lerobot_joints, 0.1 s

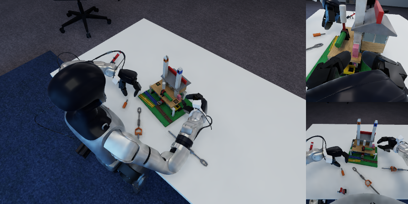R joints -28 -41 14 8 25 25 12, 372 -124 101, 8 96 -26, 100 -6 8, 19, tips -12 70 128, -13 98 125, -49 43 59. L joints -46 69 -66 6 -1 -36 -4, 252 116 52, -30 -33 -90, 46 -87 17, 35, tips 8 60 127, 10 104 134, 46 40 57. Camera -106 -358 794, 43 39 -81, 67 -74 0
{"right_j1.pos": -27.6, "right_j2.pos": -41.5, "right_j3.pos": 13.6, "right_j4.pos": 8.3, "right_j5.pos": 25.0, "right_j6.pos": 24.5, "right_j7.pos": 12.1, "right_grip.pos": 20, "right_thumb_x.pos": -12.3, "right_thumb_y.pos": 70.4, "right_thumb_z.pos": 128.0, "right_index_x.pos": -12.6, "right_index_y.pos": 97.8, "right_index_z.pos": 125.4, "right_middle_x.pos": -49.1, "right_middle_y.pos": 43.0, "right_middle_z.pos": 59.4, "left_j1.pos": -46.0, "left_j2.pos": 69.3, "left_j3.pos": -65.8, "left_j4.pos": 5.8, "left_j5.pos": -0.9, "left_j6.pos": -35.7, "left_j7.pos": -3.7, "left_grip.pos": 36, "left_thumb_x.pos": 8.4, "left_thumb_y.pos": 60.1, "left_thumb_z.pos": 127.1, "left_index_x.pos": 9.8, "left_index_y.pos": 104.0, "left_index_z.pos": 134.2, "left_middle_x.pos": 45.7, "left_middle_y.pos": 40.0, "left_middle_z.pos": 57.4}

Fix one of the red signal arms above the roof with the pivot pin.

{"right_j1.pos": -27.6, "right_j2.pos": -41.5, "right_j3.pos": 13.6, "right_j4.pos": 8.3, "right_j5.pos": 25.0, "right_j6.pos": 24.5, "right_j7.pos": 12.1, "right_grip.pos": 25, "right_thumb_x.pos": -12.2, "right_thumb_y.pos": 70.7, "right_thumb_z.pos": 128.0, "right_index_x.pos": -12.3, "right_index_y.pos": 97.1, "right_index_z.pos": 125.2, "right_middle_x.pos": -49.1, "right_middle_y.pos": 43.0, "right_middle_z.pos": 59.4, "left_j1.pos": -46.7, "left_j2.pos": 69.3, "left_j3.pos": -67.1, "left_j4.pos": 6.7, "left_j5.pos": -2.6, "left_j6.pos": -36.6, "left_j7.pos": -7.8, "left_grip.pos": 32, "left_thumb_x.pos": 8.4, "left_thumb_y.pos": 59.8, "left_thumb_z.pos": 127.1, "left_index_x.pos": 9.8, "left_index_y.pos": 104.1, "left_index_z.pos": 134.2, "left_middle_x.pos": 45.7, "left_middle_y.pos": 40.0, "left_middle_z.pos": 57.4}
